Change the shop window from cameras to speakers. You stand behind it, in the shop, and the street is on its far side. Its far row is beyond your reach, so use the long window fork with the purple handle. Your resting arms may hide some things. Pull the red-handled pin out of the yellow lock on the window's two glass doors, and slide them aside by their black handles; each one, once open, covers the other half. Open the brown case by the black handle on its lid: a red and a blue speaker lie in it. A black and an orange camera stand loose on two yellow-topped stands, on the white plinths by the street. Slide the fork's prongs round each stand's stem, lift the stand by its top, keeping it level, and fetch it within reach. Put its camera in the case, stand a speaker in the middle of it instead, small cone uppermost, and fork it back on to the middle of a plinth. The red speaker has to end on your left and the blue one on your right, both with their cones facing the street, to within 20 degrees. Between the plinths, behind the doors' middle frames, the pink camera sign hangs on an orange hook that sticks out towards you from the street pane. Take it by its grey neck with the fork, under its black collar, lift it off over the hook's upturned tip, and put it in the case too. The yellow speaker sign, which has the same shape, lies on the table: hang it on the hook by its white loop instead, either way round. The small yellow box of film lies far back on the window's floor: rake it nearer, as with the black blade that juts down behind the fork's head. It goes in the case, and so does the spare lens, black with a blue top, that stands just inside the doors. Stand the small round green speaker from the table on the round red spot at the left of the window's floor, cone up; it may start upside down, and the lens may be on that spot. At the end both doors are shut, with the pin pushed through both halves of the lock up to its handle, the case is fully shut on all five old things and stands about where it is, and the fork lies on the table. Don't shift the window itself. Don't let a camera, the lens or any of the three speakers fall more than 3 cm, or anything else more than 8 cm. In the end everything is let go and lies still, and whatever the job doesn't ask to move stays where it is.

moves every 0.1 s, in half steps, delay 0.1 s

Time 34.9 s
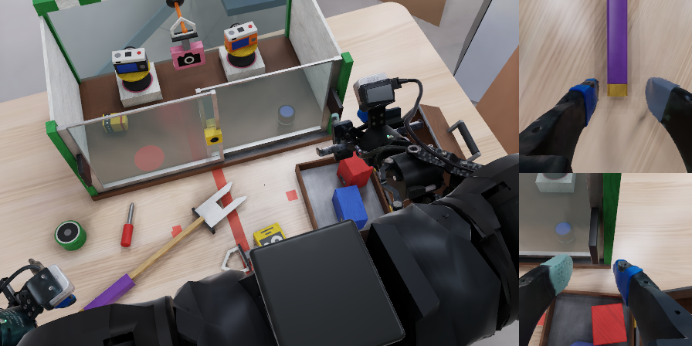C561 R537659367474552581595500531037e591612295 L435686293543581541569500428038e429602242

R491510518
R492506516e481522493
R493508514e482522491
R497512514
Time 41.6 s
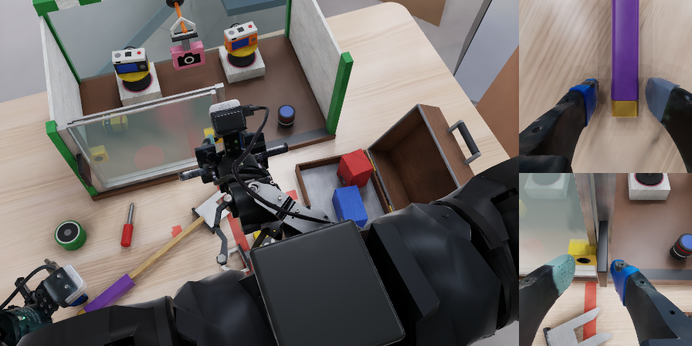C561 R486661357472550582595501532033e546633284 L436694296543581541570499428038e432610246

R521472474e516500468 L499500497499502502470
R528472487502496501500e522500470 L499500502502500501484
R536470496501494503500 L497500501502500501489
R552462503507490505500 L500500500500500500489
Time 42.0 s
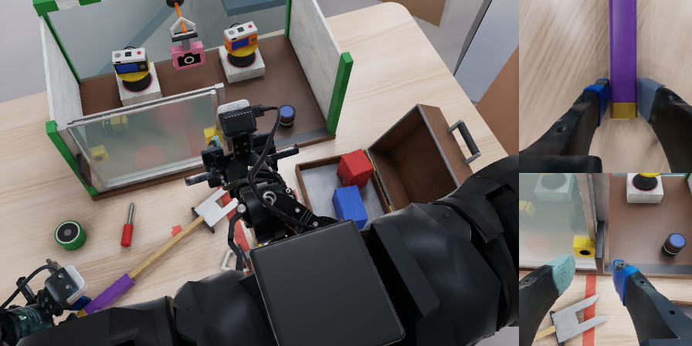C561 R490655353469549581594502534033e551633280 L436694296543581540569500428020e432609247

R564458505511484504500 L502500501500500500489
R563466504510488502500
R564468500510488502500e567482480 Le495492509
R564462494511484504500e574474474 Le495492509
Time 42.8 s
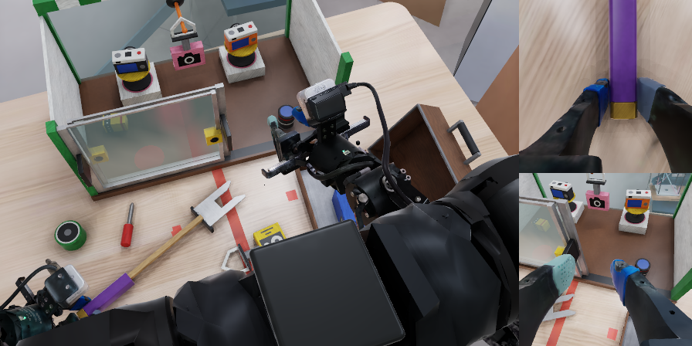C561 R511638352447534578583505555033e577625274 L436694296543581541569500428020e431608248

R564472490511486500500
R553474490509486499500
R544482491507488498500
R535484492507490498500
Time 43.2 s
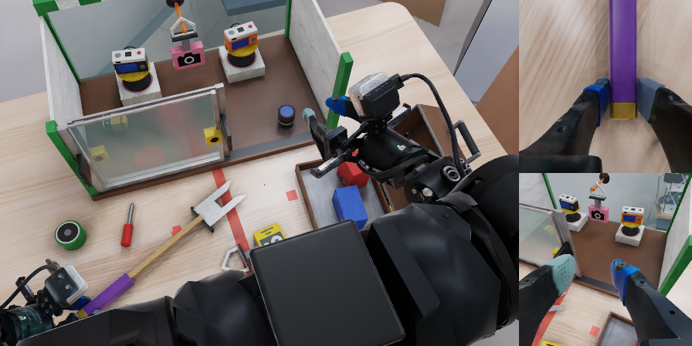C561 R522632350438526574577503563033e588616271 L436694296543581541569500428020e431608248

R528488493504494500500
R523490496503496499500
R518492498503496499500
R516492497503496499500
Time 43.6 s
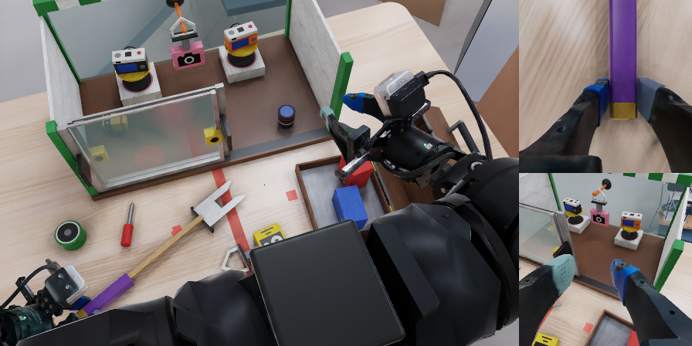C561 R526629349435523572574502567033e592610269 L436694296543581541569500428020e431608248

R516492497503496499500
R515492499504496500500
R515492499
R513496500
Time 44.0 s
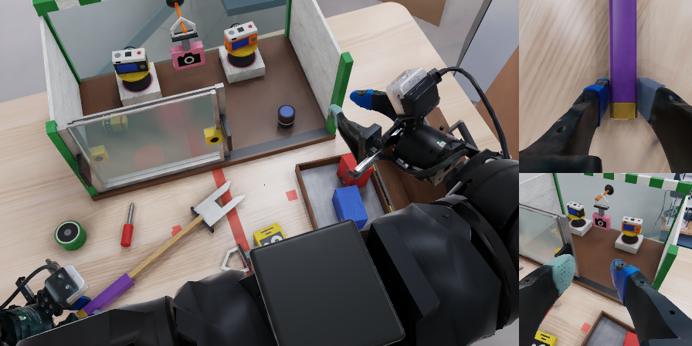C561 R529627349432521570572501569033e594608268 L436694296543581541569500428020e431608248

R506498500
hold
hold
hold
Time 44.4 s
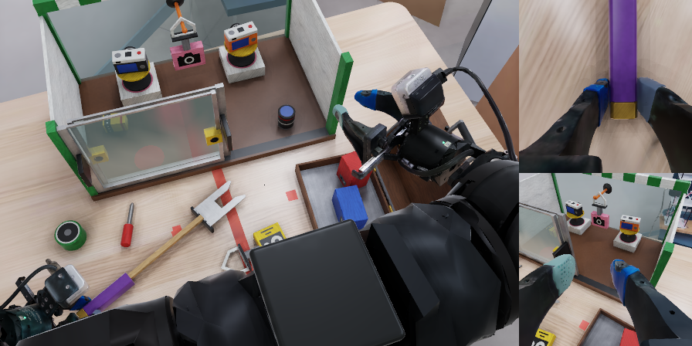C561 R530627349433522570572501569033e594607267 L436694296543581541569500428020e431608248

hold
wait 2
L500480500
L502458501
L515452506501498498490
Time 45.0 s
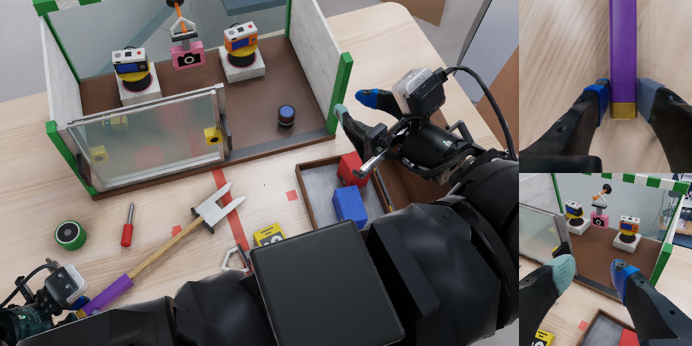C561 R530627349433522571572500569033e594607267 L436692295542582540569500427020e430606247

L534458513503496497490
L557466519503494497490
L569470526503492497490
L566474525504492495490
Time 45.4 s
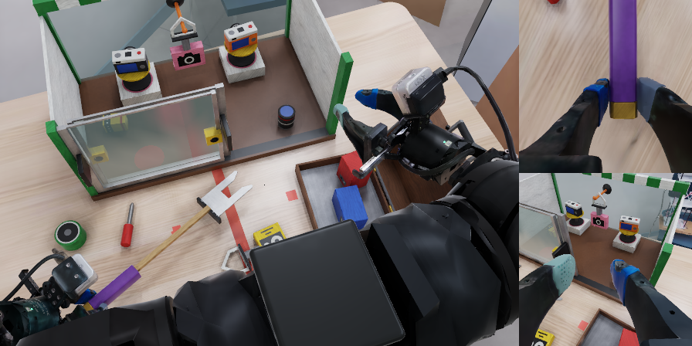C561 R530627349433522571572500569033e594607268 L443686297539582541572500430020e428600243

L566476525504492495490
L568480523501490498490
L575478528503490497490
L574476530504488495490
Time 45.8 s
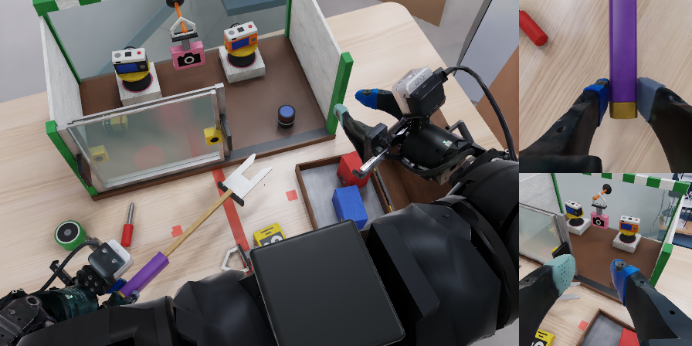C561 R530627349433522571572500569033e594607268 L454682301536583543576501435020e428600242

L576474531504488495490
L576474531503488497490
L574474536504486495490
L572476542504482495490
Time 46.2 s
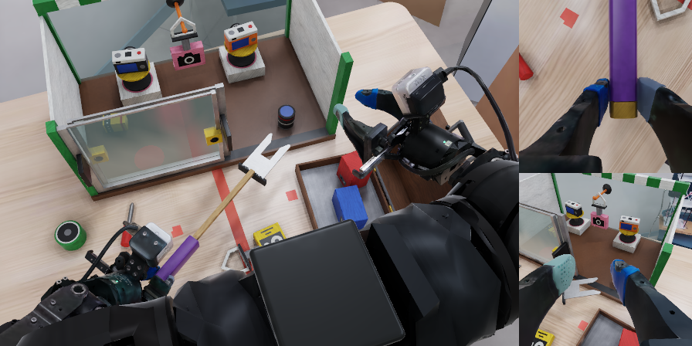C561 R530627349433522571572500569033e594607268 L468679306531583547582501443020e430604244

L567478544503482497490
L563484549503478497490
L556490557505474498490
L538498557505476498490
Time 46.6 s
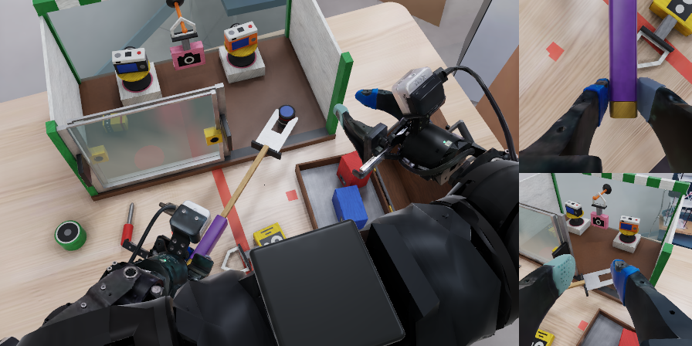C561 R530627349433522571572500569033e594607268 L481677313524583551590500457020e435614248

L520508555505476498490
L503516548504474501490e540538519
L500516545502476501490e541534517
L502510541503478499490
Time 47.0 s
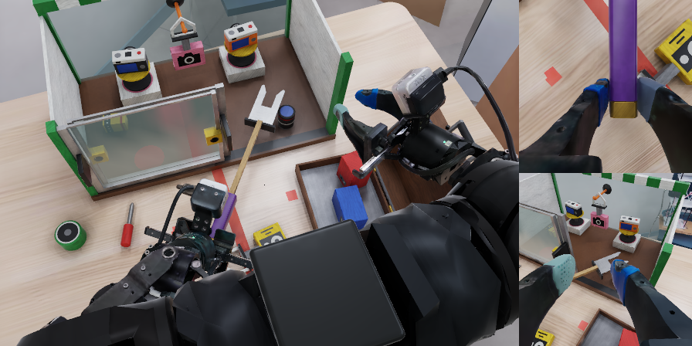C561 R530627349433522571572500569033e594607268 L485679323516582556596501472020e443623254

L507510533502482501490
L513504528502484501490
L514498525503486499490
L511494521504488500490
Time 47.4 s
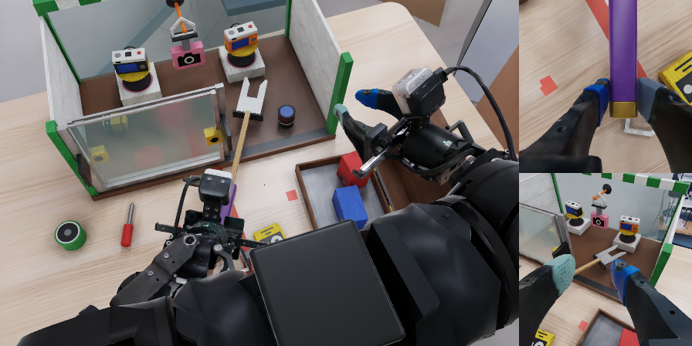C561 R530627349433522571572500569033e594607268 L487681328509582557599500484020e449627257

L508496518502490501490e533518497
L506496513e531516492
L507498511503492499490
L507500509503488499490
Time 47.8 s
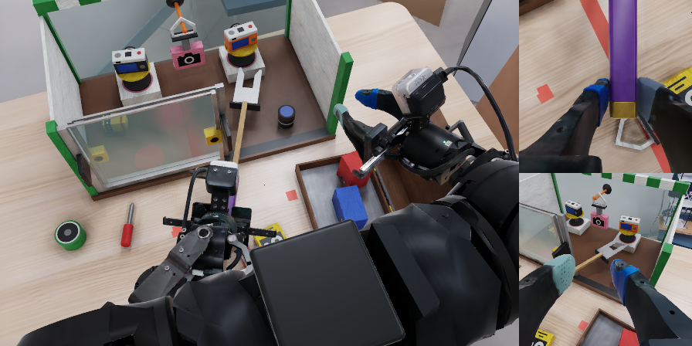C561 R530627349433522571572500569033e594607268 L489681331505581558599501490020e454630258

L510498512503488499490
L507498511500490500490
L502498507e527510491
L499498504e520508486
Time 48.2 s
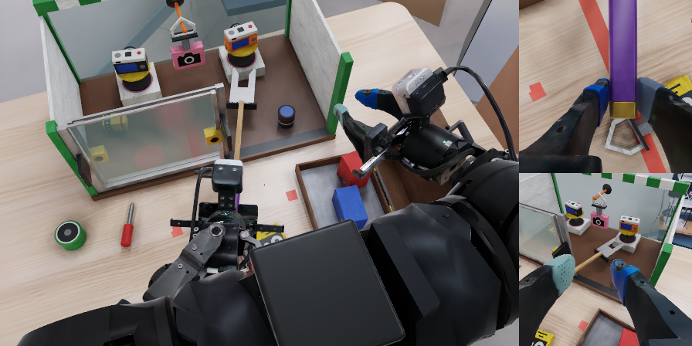C561 R530627349433522571572500569033e594607267 L490681332501582558600501496020e458631258

hold
hold
L499498504
L499498504
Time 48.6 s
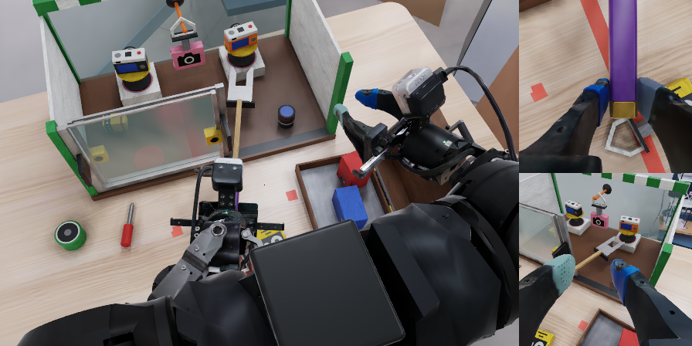C561 R530627349433522571572500569033e594607268 L490681332501582558600501497020e460632257

L499498504
hold
hold
hold
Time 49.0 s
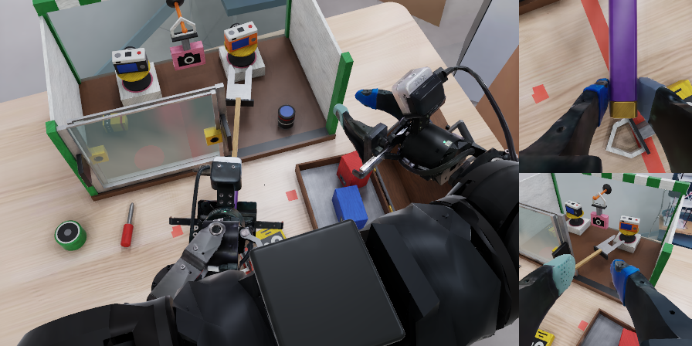C561 R530627349433522571572500569033e594607268 L490681333501581558600501498020e460632258

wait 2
L508506520502496501490
L516512538503494499490
L519508552501492498490
L511502557502492501490e544504542
L505496538e534504523
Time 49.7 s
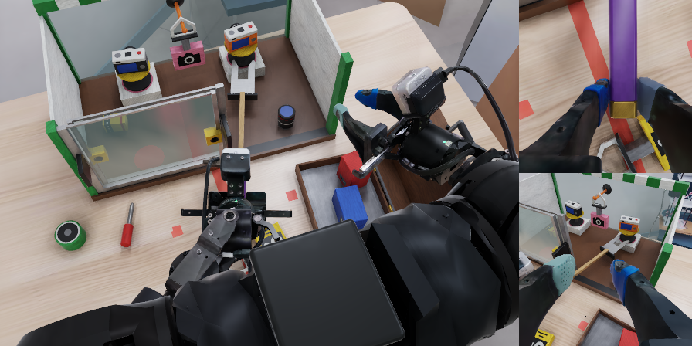C561 R530627349433522571572500569033e594607268 L494683340499581559600500501020e466633263

L501500530
L501502532497498501490
L502498539
L502494529
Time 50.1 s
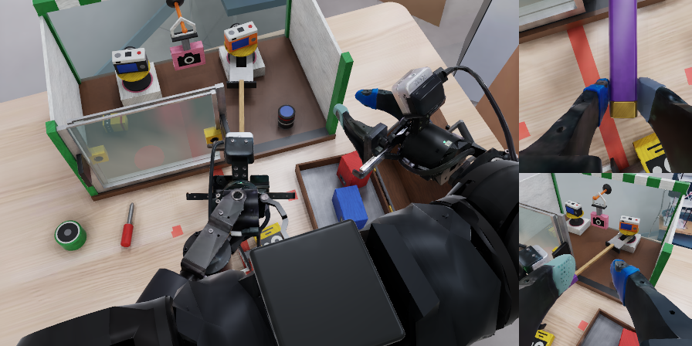C561 R530627349433522571572500569033e594607268 L494683346497581559600501503020e471634268

L499496521500498500490
L499498519
L500496522
L500496522503498499490
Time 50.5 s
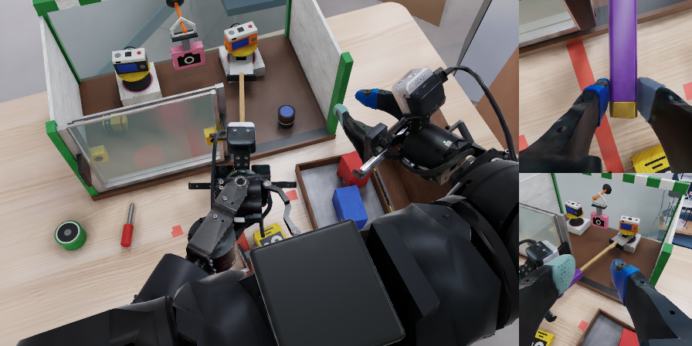C561 R530627349433522571572500569033e594607268 L495683350497581559600501504020e472633272

L500496522
L501496520
L501496515
L498496510
